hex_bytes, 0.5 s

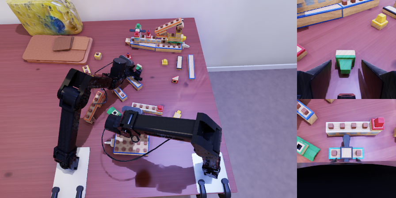R -50 773 293, 11 86 49, 98 -1 -20, 40. L -68 827 637, 53 50 68, 79 0 -62, 49. Camera 851, 0 88 47, 100 0 0

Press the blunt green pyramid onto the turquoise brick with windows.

8018028067F98018008D28037FD87F80080080070A
